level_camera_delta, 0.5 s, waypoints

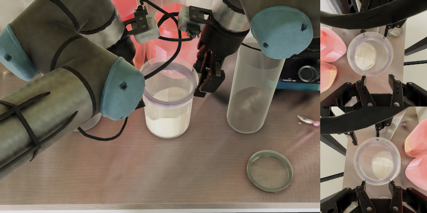R 75 670 578, -26 96 0, 0 0 100, 60. L -52 668 547, 26 96 5, 18 0 -98, 60. Camera 861, -1 79 61, 100 1 0

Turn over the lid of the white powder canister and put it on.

R497498519500500501499 L504499518500501499501
